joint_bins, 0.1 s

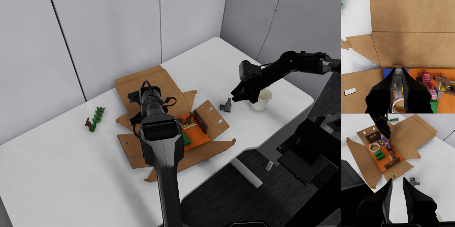R joints 11 68 -40 32 38 -55, 265 -178 172, 45 46 -77, 70 -71 -1, 25. L joints -28 127 -95 5 48 -19, 441 87 39, 25 -6 -97, -20 -98 1, 13. Camera -128 424 879, 51 -40 -76, -62 -79 0

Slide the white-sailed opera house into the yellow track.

128 128 128 128 128 128 64 128 126 132 128 126 128 0
